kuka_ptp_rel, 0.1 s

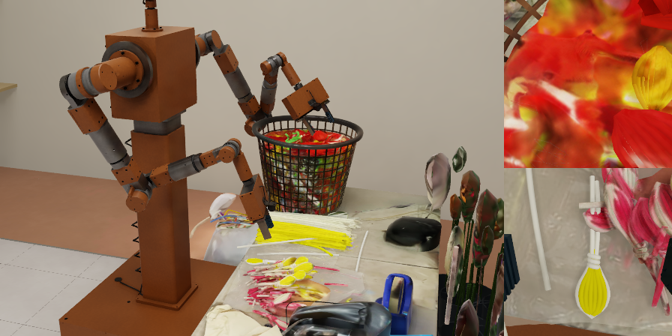R joints 108 -110 -98 -95 -16 93 -7, 422 -99 117, 36 8 -93, 22 -98 1, 70. L joints -111 -70 118 -142 -13 119 0, 469 388 327, 57 -2 -82, -52 -78 -35, 88. Camera 939 -1680 927, -32 88 -34, 94 34 0

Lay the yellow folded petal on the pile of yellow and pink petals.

R: PTP_REL {A1 0.38, A2 0.06, A3 0.43, A4 1.29, A5 0.02, A6 -0.02, A7 -0.05}
R: GRIP(69.7)
